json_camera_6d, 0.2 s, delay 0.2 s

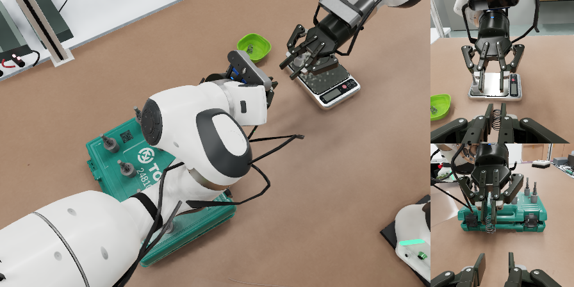R 175 -174 768, -75 64 17, -57 -75 35, 35. L 121 -133 723, 72 -24 65, 56 75 -35, 14. Camera 810, 1 -43 -90
{"right": {"position": [0.175, -0.174, 0.768], "rotation": [-0.352, -0.170, -0.921, -0.566, -0.745, 0.353], "gripper": 0.035}, "left": {"position": [0.121, -0.133, 0.723], "rotation": [0.406, -0.615, -0.676, 0.559, 0.753, -0.348], "gripper": 0.014}}

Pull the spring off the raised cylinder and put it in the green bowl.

{"right": {"position": [0.165, -0.161, 0.757], "rotation": [-0.351, -0.167, -0.921, -0.560, -0.751, 0.350], "gripper": 0.035}, "left": {"position": [0.122, -0.134, 0.723], "rotation": [0.406, -0.614, -0.677, 0.558, 0.753, -0.349], "gripper": 0.000}}
